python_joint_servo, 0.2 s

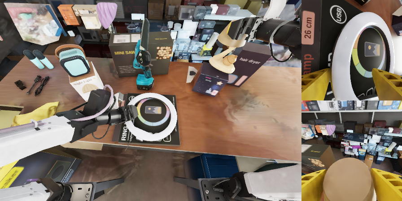R joints -14 97 94 -13 -28 -8, 518 -355 353, 93 26 -26, 27 -96 -1, 73. L joints -31 88 40 -1 15 -44, 302 82 63, 43 -54 -72, -3 -81 59, 71. Camera 63 -7 548, 54 -2 -84, -2 -100 1
right.servo_j([-0.236, 1.701, 1.632, -0.233, -0.488, -0.137])
right.gripper.move(0.073)
left.servo_j([-0.538, 1.528, 0.699, -0.013, 0.256, -0.761])
left.gripper.move(0.071)

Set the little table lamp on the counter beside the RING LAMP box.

right.servo_j([-0.238, 1.689, 1.637, -0.217, -0.498, -0.142])
right.gripper.move(0.033)
left.servo_j([-0.531, 1.520, 0.714, -0.027, 0.248, -0.780])
left.gripper.move(0.072)
